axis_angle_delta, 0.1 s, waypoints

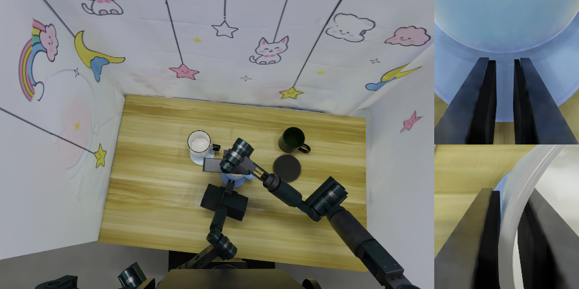R 401 -11 84, 17 -2 -99, -9 -100 1, 7. L 341 -29 20, 62 -22 -75, -34 -94 -1, 7. Camera 224 25 1170, 23 0 -97, -1 -100 0

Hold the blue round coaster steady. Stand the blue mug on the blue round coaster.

right position: 0.2 0.0 0.0; rotation: 0.29 -0.93 0.21 0.6; gripper: 0.0
left position: 0.0 0.0 0.0; rotation: -0.27 0.85 0.45 0.5; gripper: 0.7
